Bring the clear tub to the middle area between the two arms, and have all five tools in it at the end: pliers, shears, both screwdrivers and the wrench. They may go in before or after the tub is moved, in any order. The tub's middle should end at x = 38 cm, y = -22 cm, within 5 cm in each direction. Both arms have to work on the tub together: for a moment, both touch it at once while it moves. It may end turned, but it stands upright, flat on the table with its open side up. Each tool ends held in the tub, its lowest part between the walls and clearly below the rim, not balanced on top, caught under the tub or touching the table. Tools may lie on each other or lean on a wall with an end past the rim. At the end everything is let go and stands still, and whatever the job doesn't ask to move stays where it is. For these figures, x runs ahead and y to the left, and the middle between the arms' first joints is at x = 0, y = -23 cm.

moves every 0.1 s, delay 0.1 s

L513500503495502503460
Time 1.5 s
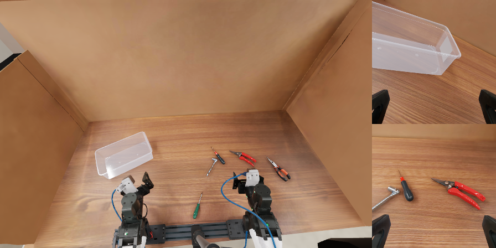C552 R568695321499539592600496502095 L433692316479530593588464531095

L526501507490503506460
L532498509487502509460
L526484510490497510477
L523479513493495509489
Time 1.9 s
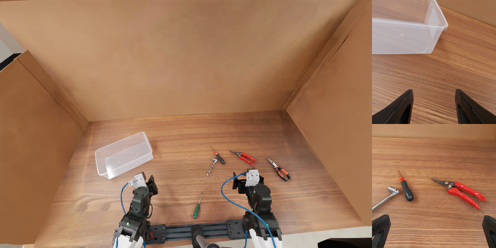C552 R568695321499539592600496502095 L446698317489547588594477524040

L524481515494495508500
L527485516493497507500
L531488516492499506500
L535489516492501505500
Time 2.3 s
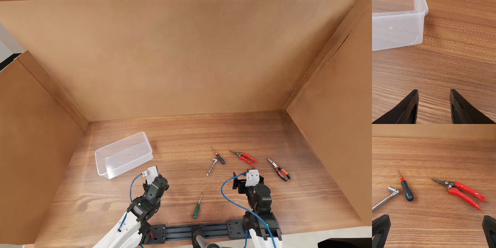C552 R568695321499539592600496502095 L456699320485560579597494523034

L538490517492503504500
L540491517492505503500
L542493518491506503500
L545496516489508502500
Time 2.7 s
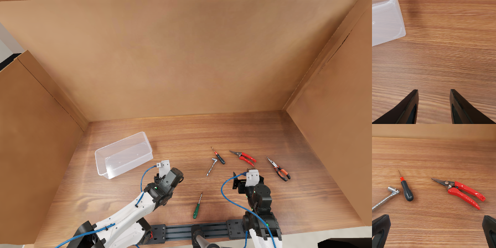C552 R568695321499539592600496502095 L467701324483570569598507516034

L547497516489509501500
L548498516488510501500
L549499515488511501500
L549500515487513501500
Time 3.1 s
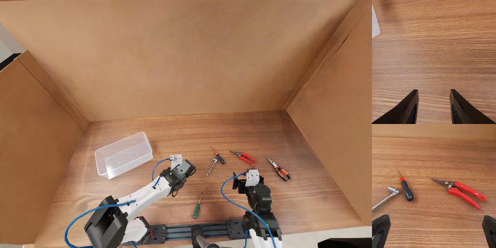C552 R568695321499539592600496502095 L480703328485580558599515506034

L550500514487514500500
L551501515487515500500
L551502514487515500500
L551503513487516500500
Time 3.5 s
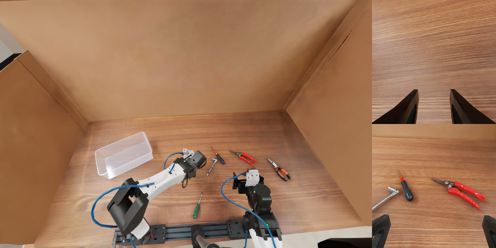C552 R568695321499539592600496502095 L494706333488589544598518491034

L551503513487516499500
L551503513487517498500
L552503513487517497500
L552504512487517497500
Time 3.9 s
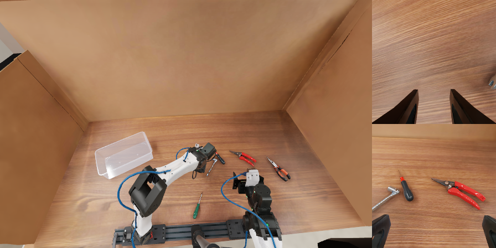C552 R568695321499539592600496502095 L507709337492595530595516474034

L551505511487517496500
L538502508491513496500
L534502507492512495500
L531500506493511496500
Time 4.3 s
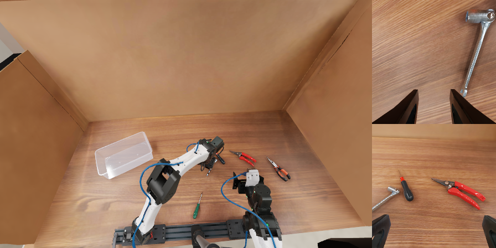C552 R568695321499539592600496502095 L519712340496598517591511460034

L532501508494511496500
L527502506495510496500
L524502505496509496500
L521500504496507496500
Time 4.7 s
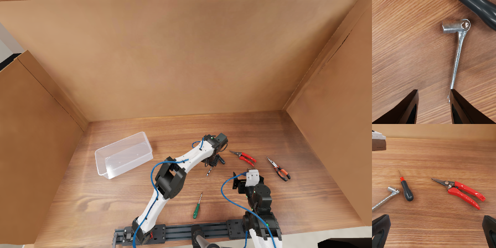C552 R568695321499539592600496502095 L526713342499599510588506452034

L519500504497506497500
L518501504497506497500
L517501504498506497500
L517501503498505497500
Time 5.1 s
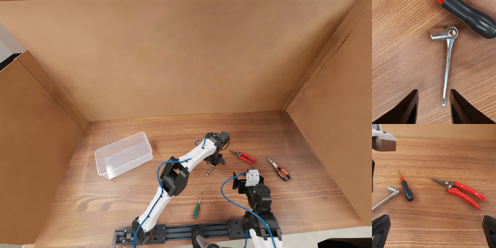C552 R568695321499539592600496502095 L530713343501600506585503448034

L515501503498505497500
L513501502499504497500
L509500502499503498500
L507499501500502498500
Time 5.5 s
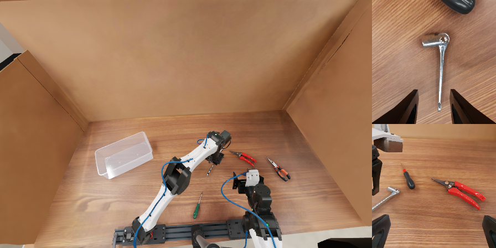C552 R568695321499539592600496502095 L532714344502600504584501445034

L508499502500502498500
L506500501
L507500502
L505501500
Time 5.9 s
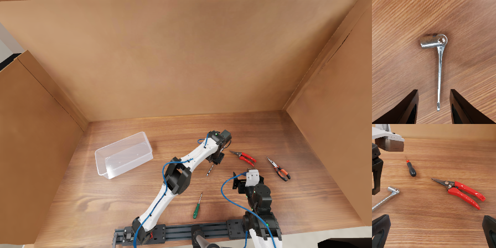C552 R568695321499539592600496502095 L533713344502600504583500445034

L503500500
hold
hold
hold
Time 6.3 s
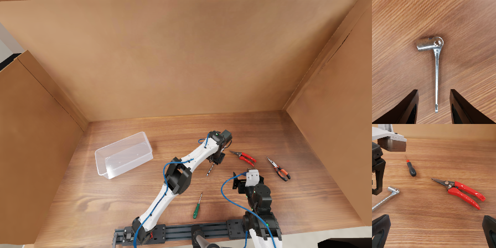C552 R568695321499539592600496502095 L534713344503600504583499444034

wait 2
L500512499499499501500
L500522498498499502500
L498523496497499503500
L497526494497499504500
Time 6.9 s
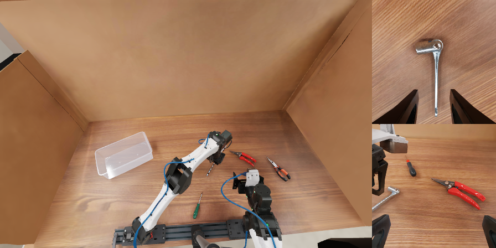C552 R568695321499539592600496502095 L535715345503600503583499444034

L497526493497498504500
L497525494497498504500
L496523494497498504500
L496520496497497504500
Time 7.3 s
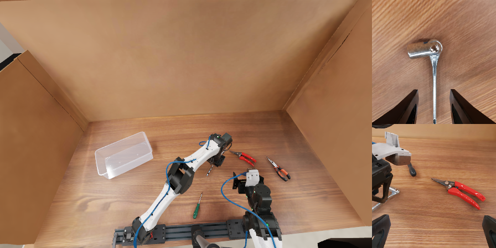C552 R568695321499539592600496502095 L535721344501600501582500443034

L497517497498497503500
L498515498499497502500
L500511500
L500511500
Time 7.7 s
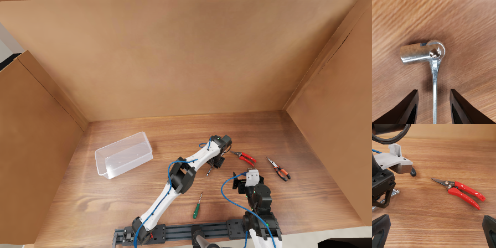C552 R568695321499539592600496502095 L535725343499600499582500443034

L500512500
L499510499
L499507499
L499506499
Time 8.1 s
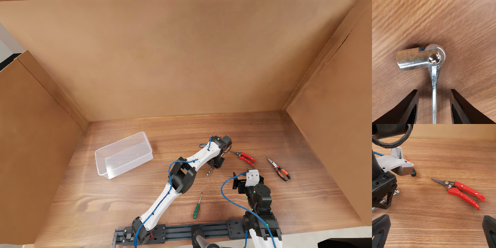C552 R568695321499539592600496502095 L535727343499600499583501444034

L499506500
L499506499
L499506499
L499506499
L499506499
L499506500500498501466
L499506499500498501466
L498506500500498501489
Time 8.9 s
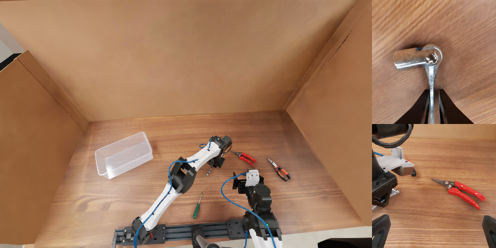C552 R568695321499539592600496502095 L535727343500600499582500443008

L497506500
L497506500
L497506500
L497494500501498500496
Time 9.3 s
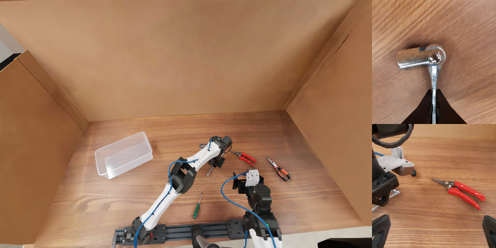C552 R568695321499539592600496502095 L535727343500600499583500444005

L497482500502499499496
L493469500502499498496
L489456502503500497496
L478451504503502496496
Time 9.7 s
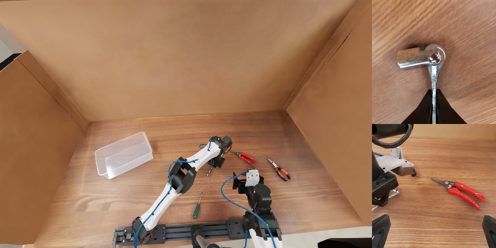C552 R568695321499539592600496502095 L535727342499600498583500444005

L470447507504504495496
L461451511503505495496
L459457514503506495496
L458463511502507496496
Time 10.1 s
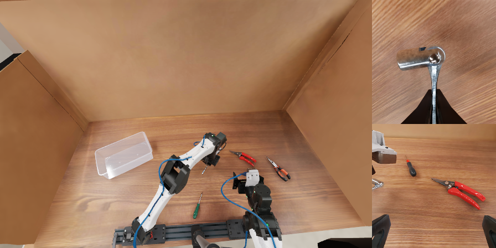C552 R568695321499539592600496502095 L525718343499600498583500444005

L459465508502509496496
L460465507502509495496
L460463508502510494496
L460463508502510494496
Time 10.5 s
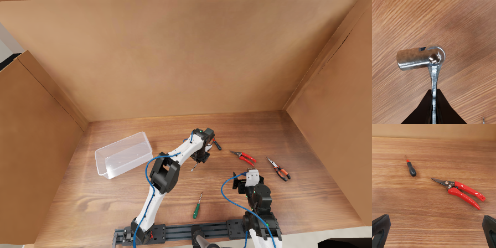C552 R568695321499539592600496502095 L511713344499600496580499440005

L460465507502510495496
L459466505502510496496
L459467503501510496496
L458467502501510496496
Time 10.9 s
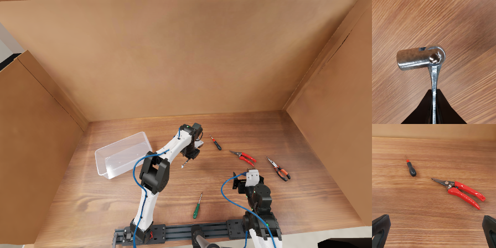C552 R568695321499539592600496502095 L498708348501600496577497436005

L458467503501510496496
L458467502501510496496
L458468502502510496496
L458468502502510496496
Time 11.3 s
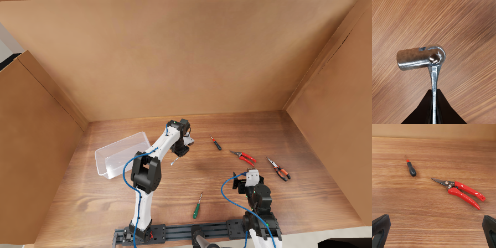C552 R568695321499539592600496502095 L484703349501600493573495432005

L458468501502510496496
L459468502502510496496
L460467504503510495496
L461465506504510495496
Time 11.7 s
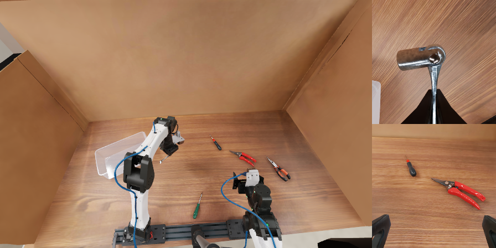C552 R568695321499539592600496502095 L469700349501599488570491429005

L461464509506510494496
L461466509506511495496
L460468508506511495496
L460472508507511496496
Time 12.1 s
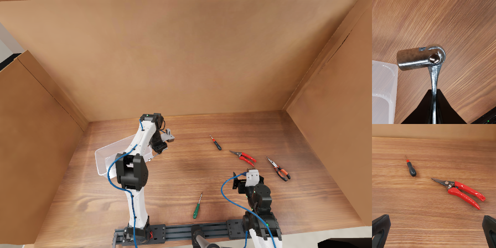C552 R568695321499539592600496502095 L455695351503599487566488425005

L459477507507511496496
L458480506507511497496
L457481506507511498496
L457482506507511499496
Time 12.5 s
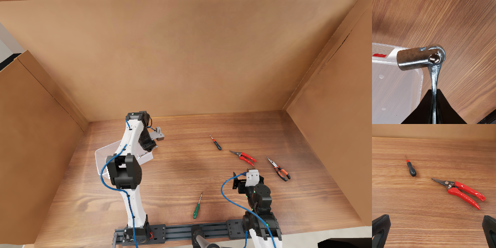C552 R568695321499539592600496502095 L441692353505599490561489421005

L457485506507511499496
L456490505505510500496
L456496505503510500496
L458504506501510500496
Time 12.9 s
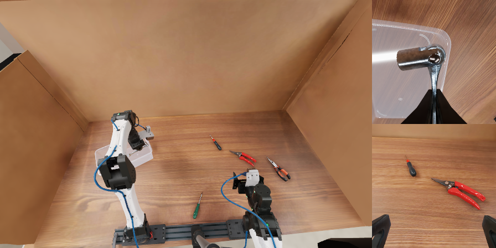C552 R568695321499539592600496502095 L427691354505600494556492418005

L460510504499510500496
L466518503497510500496
L470522502495509499496
L475526503496508498496
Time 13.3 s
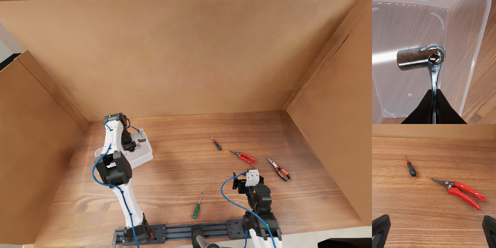C552 R568695321499539592600496502095 L415698355505599490551488415005

L478528502497507498496
L482529502499506499496
L486528501501505500496
L492522495499504499496
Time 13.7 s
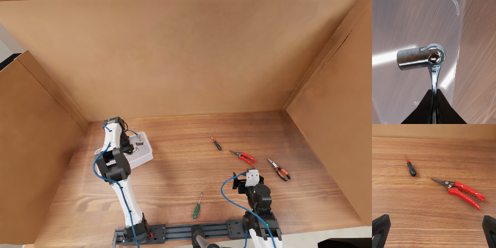C552 R568695321499539592600496502095 L409709357506599486547485413005

L495520492498503499496
L496518494
L497517494
L497514494
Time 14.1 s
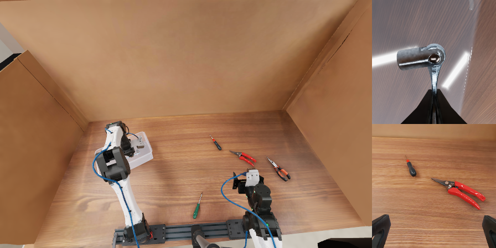C552 R568695321499539592600496502095 L408717357506599486546485412005

L497508494
L497507495
L497506495
L497508495
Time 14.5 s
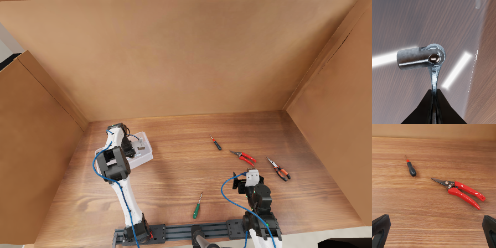C552 R568695321499539592600496502095 L409720356506599486546485412005

L497509494
L497509495
L497507495
L496503495
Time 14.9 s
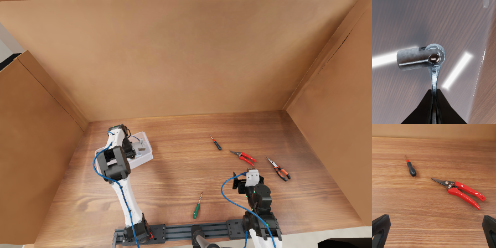C552 R568695321499539592600496502095 L409723356506599486546485412005

L496501495
L496500495
L496500495
L496499495
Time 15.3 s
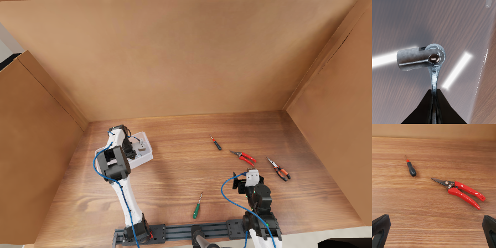C552 R568695321499539592600496502095 L409724356506599485546484412005

L497499497
L499498498
L500498499
L500498500
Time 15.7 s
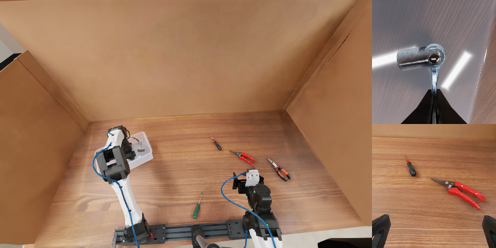C552 R568695321499539592600496502095 L408725355506599485545483412005

L500497500
L500497501
L500498501
L500498501
L500497501
L500498501
L500498501
L500498501
L500498501
L500498501
L500498501
L500498501
L500498501
L500498501
L500498501
L500498501
L500498501500500500516
L500498501500500500516
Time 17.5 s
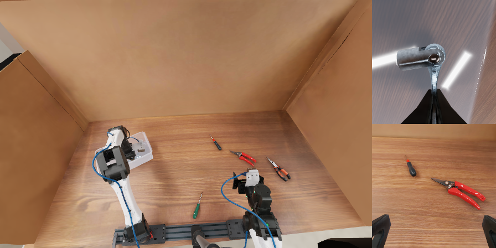C552 R568695321499539592600496502095 L408725355506599485544483412006

L500498501501500500512
L500498501
L500498501
hold
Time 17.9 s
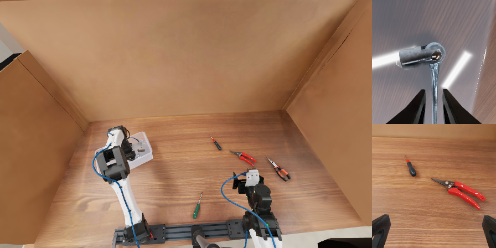C552 R568695321499539592600496502095 L408725355506599485544483412019

R489498507495499499460 L500485501
R479497514490498498460 L500473501
R474493519487499497472 L498460503502498501500
R478482523489503496490 L495455507504497501500
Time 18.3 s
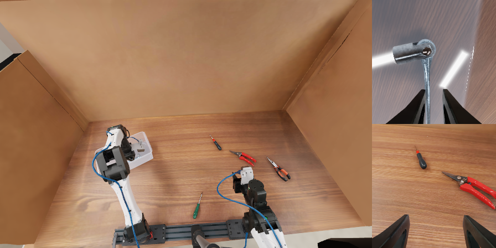C552 R561699322493549587599495511053 L408721354507598482544481412019

R478477526491504497500 L488457505505490503500
R476477528491503498500 L482463503505484504500
R473478529492502499500 L476472499505478504500
R470478528491500499500 L474477499505475504500
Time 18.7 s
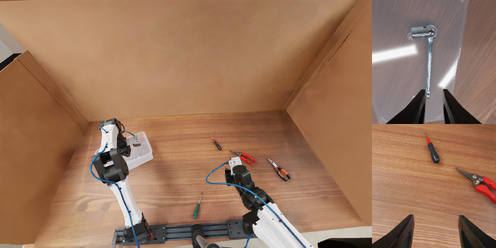C552 R551697329494564576598491515046 L405707355506599487552486416019

R468480527490499499500 L474480498505474504500
R467480528491498500500 L475481498505473504500
R465479529491497501500 L475481497505473503500
R463481528490496501500 L475480497505473503500
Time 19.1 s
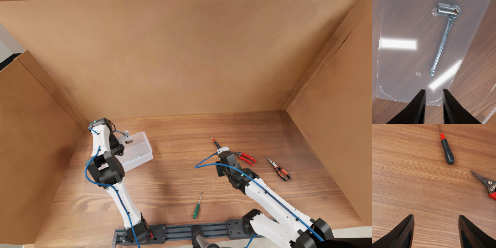C552 R542695336496577563597489520046 L396702353504600493573492432019

R460483528490495502500 L475480498506473503500
R458484528490494503500 L476480498506472502500
R457486527489493503500 L476481498506472501500
R457488527488493504500 L476482498506472501500
